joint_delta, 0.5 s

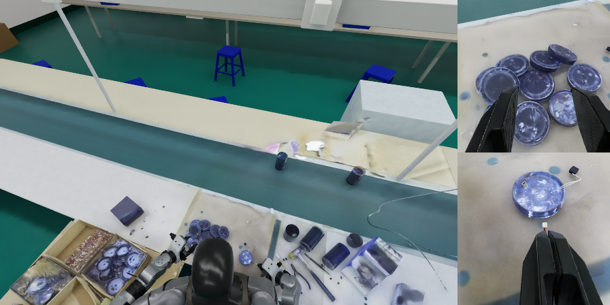R joints 37 -18 -23 -30 3 4 67, 125 -164 41, 53 63 -57, 77 -63 1, 0. L joints 45 75 25 -50 -61 14 -9, 204 134 135, 67 -57 -48, -65 -76 1, 43. Camera -103 -54 1101, 65 2 -76, 1 -100 -3

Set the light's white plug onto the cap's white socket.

R517482502465311215444500 L500500500500500500500501
